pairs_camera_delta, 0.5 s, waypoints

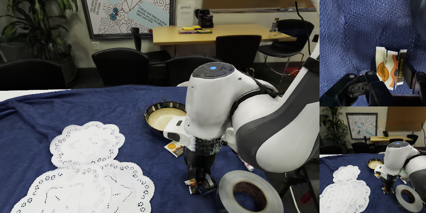R 102 220 503, 2 82 57, 31 53 -79, 42. Camera 479, -2 -83 -56

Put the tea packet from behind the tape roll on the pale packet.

position x=+1 y=-15 z=-11 rotation rx=-0.2 ry=+0.1 rz=-0.1 grip=-42
